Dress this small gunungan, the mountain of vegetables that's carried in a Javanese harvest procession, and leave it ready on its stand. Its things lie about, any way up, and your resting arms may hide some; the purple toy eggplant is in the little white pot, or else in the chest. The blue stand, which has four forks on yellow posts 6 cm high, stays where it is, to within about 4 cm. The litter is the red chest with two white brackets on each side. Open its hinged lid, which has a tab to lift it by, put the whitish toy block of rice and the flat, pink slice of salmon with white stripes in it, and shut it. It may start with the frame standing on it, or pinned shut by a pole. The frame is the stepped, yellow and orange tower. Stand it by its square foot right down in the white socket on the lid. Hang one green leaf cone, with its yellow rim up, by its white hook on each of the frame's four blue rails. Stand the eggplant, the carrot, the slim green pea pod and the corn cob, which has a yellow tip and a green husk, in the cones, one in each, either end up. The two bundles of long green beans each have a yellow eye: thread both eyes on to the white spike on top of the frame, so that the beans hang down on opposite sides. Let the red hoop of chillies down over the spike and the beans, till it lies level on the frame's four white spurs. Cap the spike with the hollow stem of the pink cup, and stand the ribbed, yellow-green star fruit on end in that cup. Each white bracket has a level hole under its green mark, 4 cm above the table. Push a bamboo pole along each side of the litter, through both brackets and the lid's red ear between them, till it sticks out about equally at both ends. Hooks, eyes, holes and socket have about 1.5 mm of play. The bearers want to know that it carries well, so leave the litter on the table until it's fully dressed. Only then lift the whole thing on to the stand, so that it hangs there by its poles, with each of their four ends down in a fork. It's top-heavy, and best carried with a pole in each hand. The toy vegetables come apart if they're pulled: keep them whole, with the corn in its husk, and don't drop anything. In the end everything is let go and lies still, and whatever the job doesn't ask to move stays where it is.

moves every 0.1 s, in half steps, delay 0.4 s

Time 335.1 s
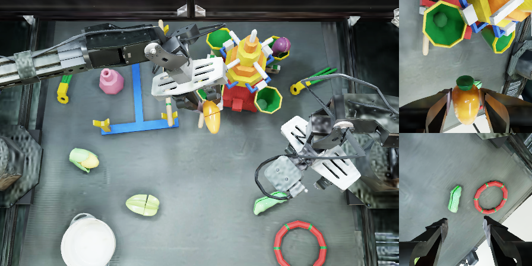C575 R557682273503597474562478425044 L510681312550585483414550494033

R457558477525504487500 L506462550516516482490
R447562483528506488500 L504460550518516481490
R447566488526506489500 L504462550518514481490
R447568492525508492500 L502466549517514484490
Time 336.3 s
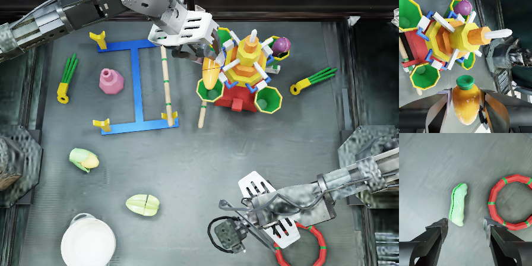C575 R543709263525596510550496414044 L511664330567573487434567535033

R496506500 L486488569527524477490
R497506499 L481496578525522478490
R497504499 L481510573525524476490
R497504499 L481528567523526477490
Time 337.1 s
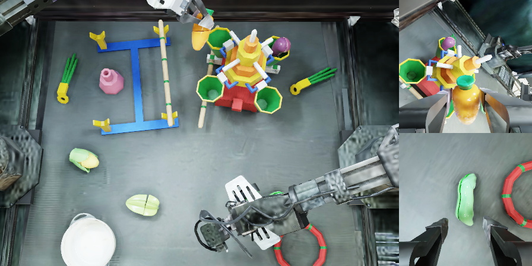C575 R539715263527595514548499412044 L506658348580558486466562570033

L502562534515520474490
L507558532517520473490
L514554527517518473490
L517548523518518471490
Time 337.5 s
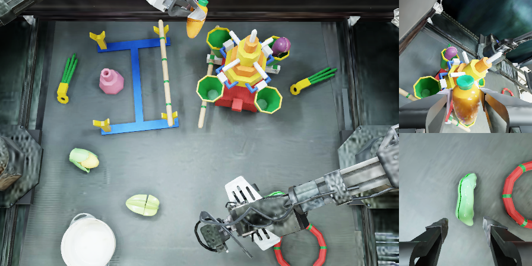C575 R539716263527595515549500413044 L504664356585548481488554584033

L521544519518516471490
L523542518518514471490
L523538518519510472490
L520530517516508476490
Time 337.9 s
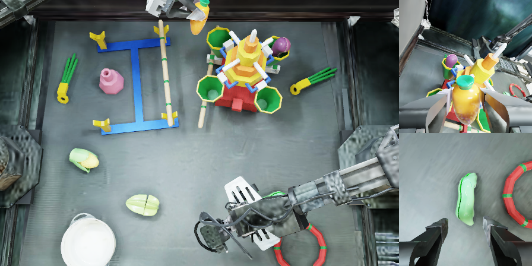C575 R539716263527595515549500413044 L506669359590536475509540591033

L518522516513506479490
L513514514507502486490
L511514515506500489490
L512514512508502488490
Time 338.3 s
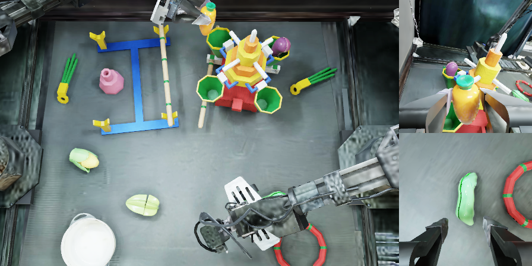C575 R539716263527595515549500413044 L510674360593524471523524594033

L514516512508502488490
L513518510508502488490
L515516509508502488490
L512512508506502489490
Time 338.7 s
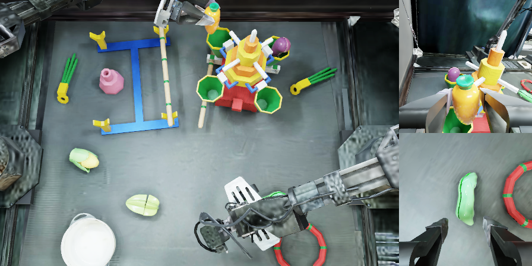C575 R539716263527595515549500413044 L512675362594519471527516595033

L509512505501502493490
L505510507
L503510507
L502510506
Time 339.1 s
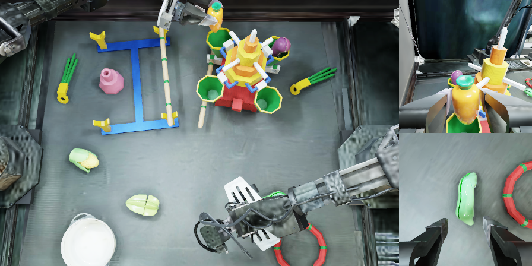C575 R539716263527595515549500413044 L513676363594515470529508595033

L504512505
L504510505
L502512506
L502512506
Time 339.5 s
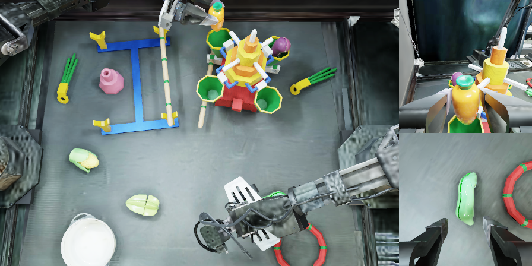C575 R539716263527595515549500413044 L514676363594514470530508595033

L502512506
L502512506
L502512506
L502508504
L501504502
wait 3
L502506499499498498490
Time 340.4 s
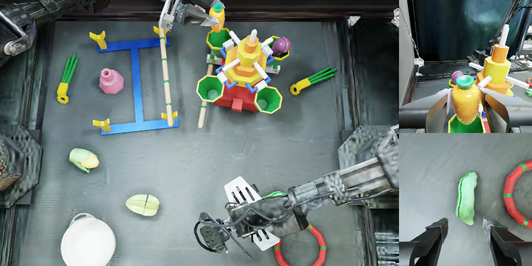C575 R539716263526595515549500413044 L514677363594513469530508595033

L502510499
L503526497498496496490
L502544495497496497490
L504556489493498499490
L504554485494498501490
L504548485
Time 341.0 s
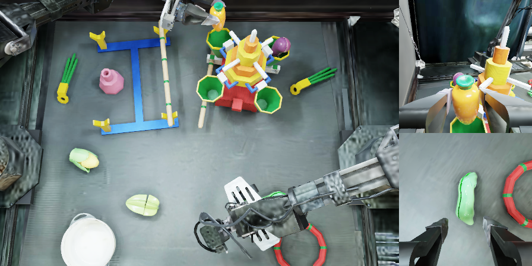C575 R539716263526595515549500413044 L514677364595511471529506596033

L503538486
L502534488
L500532489
L500532489
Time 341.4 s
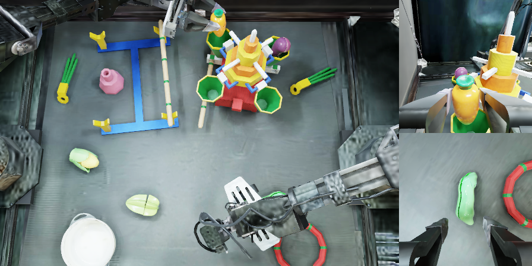C575 R539716263526595515549500413044 L515684363596509473527507596033

L501530487
L501526487
L501526487
L499526487
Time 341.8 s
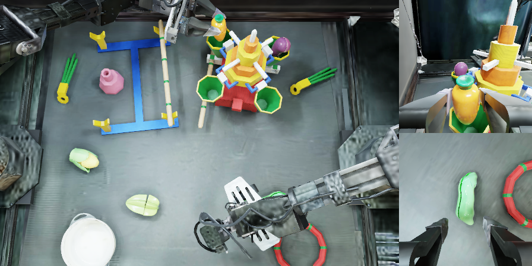C575 R539716263526595515549500413044 L516688363596509473527507596033

L498522490
L498518490
L500514489
L500512489
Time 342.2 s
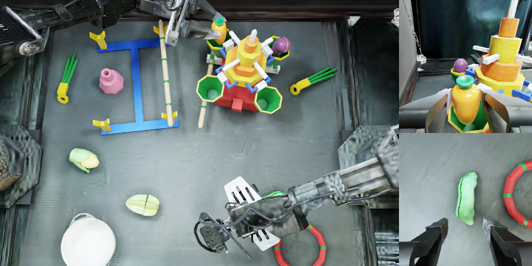C575 R539716263526595515549500413044 L516690362596509473527507596033

L500512489
L500512489
L498512490
L499510492
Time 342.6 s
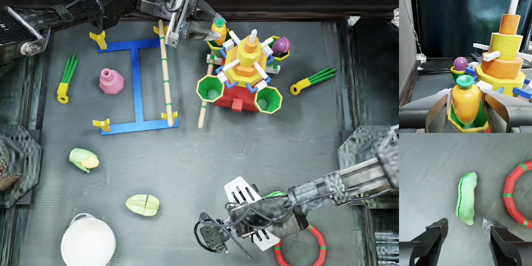C575 R539716263526595515549500413044 L516691362596509473527507596033

L498506494
L498504496
L498504496
L498504496
L498504496
L498504496
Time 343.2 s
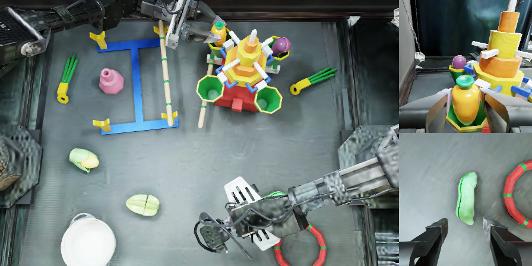C575 R539716263526595515549500413044 L516692361596509472527508596033

hold
hold
hold
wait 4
R503506501 L500496500500500500514
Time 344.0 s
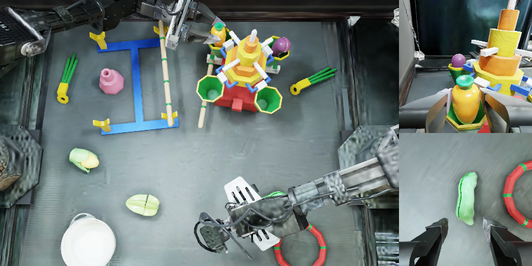C575 R539716263526595515549500413044 L516693361596510472527509596033

R503512503 L501496502500500500510
R509528505 L500496500500500500508
R517544508
R522550510 L496494502
R523550512 L493492503
R520538511 L482486508
R515528509 L472476510
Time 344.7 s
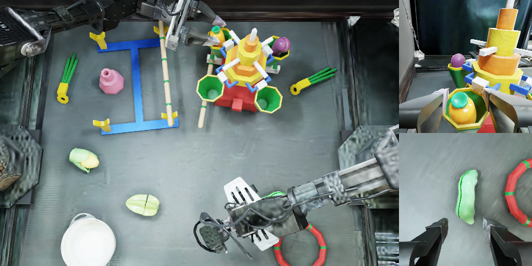C575 R539719263525596515549500413044 L516693361596510472527509596042

R512518508 L475476513
R511512506 L471474519
R509508507 L472476516
R509506507 L472476516
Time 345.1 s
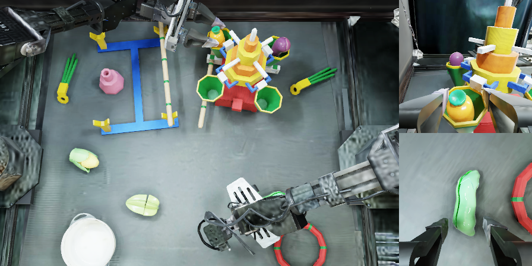C575 R541725264525596515550500413044 L514693360595510471528509596042

R509506507 L475476517
R511506506 L477480517
R509506507 L484482513
R511506506 L484482513
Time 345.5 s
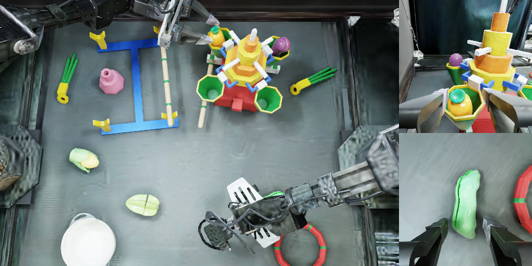C575 R541726264525596515550500413044 L511691361595510471528509596042

R511506506 L483482512
R509506505 L480482513
R509506505 L480482515
R509506505 L484484513
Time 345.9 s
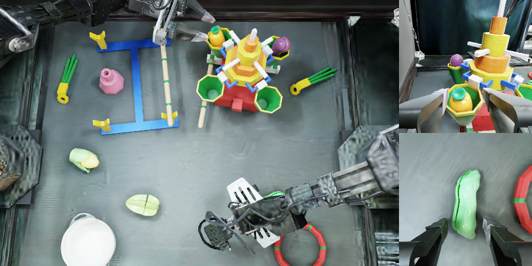C575 R541726264525596515550500413044 L509690362595510471528509596042

R509506505 L489486511
R509506505 L491486510
R509504505 L491486510
R506504504 L491486510
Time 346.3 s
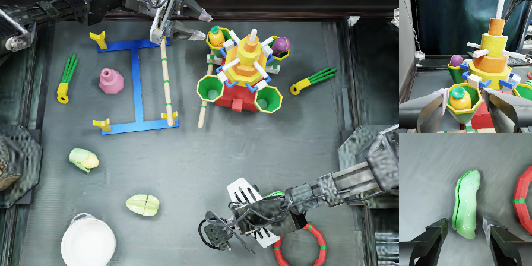C575 R541726264525596515550500413044 L507689362595510471528509596042

R503502503 L491486510
L492486512
L492486512
L492486512
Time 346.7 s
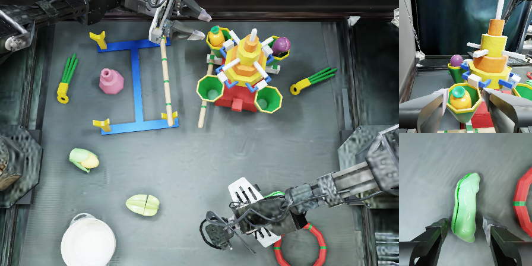C575 R542726264526595515550500413044 L507689362595510471528509596042

L492486512
L492486512
L495490509
L496490506
L496490506
L496492506
L496492506
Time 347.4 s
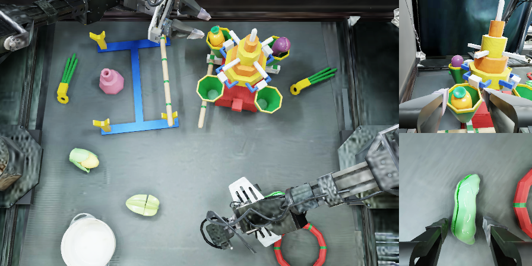C575 R542726264526595515549500413044 L506689363595510471528509596042

L498494505
L498494505
L498494505
L498494505
L498494505
L498494505
L499496503
L498496501
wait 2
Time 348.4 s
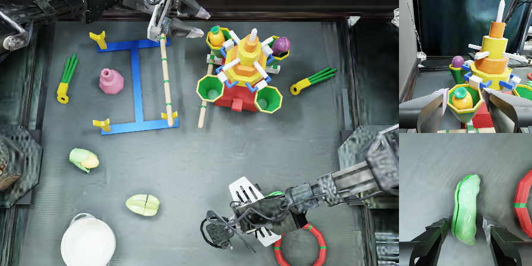C575 R542727265527595515549500413044 L506688364596510472527509596042

hold
hold
R500500500500502500460
R500500500500500500460
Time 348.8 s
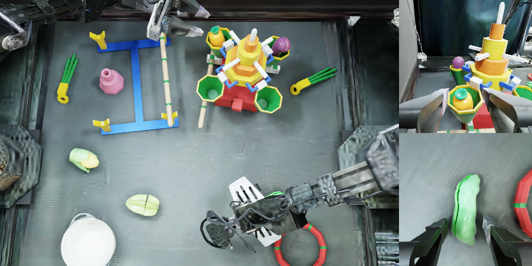C575 R542727265527595515549500413044 L506687364596510472527509596042

R498500501500500500468
R498500501500500500468
R498500501500500500468
hold
hold
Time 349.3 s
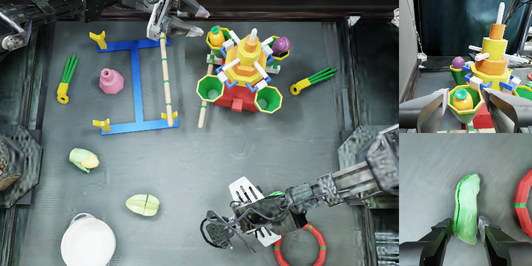C575 R542727265527595515549500413033 L506687364596510472527509596042

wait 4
R497480499
R499460498
R497442499
R495436498
R495456498
R494476496
R493488499
R494490496
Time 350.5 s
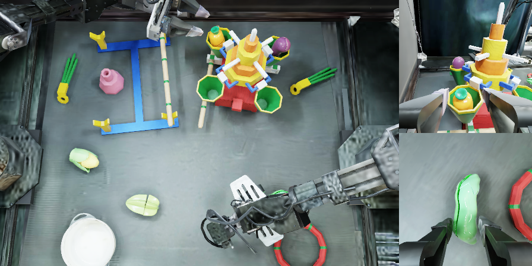C575 R543720265528595516549500413033 L506687364596510472527509596042

R494490496
R493490499
R492492497
R494492496
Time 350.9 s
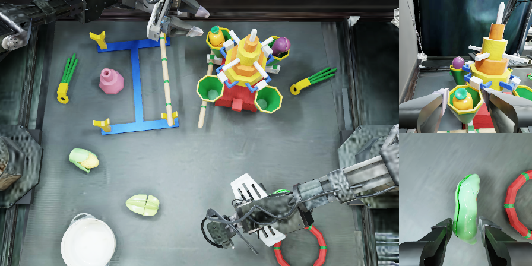C575 R543718265528595516548501413032 L506687364596510472527509596042

R494492496
R494492496
R494492496
R497494497
R497496499
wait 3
R496484526506508508490 L496498486506504513518
R492472551514518518490 L490494472511506526518
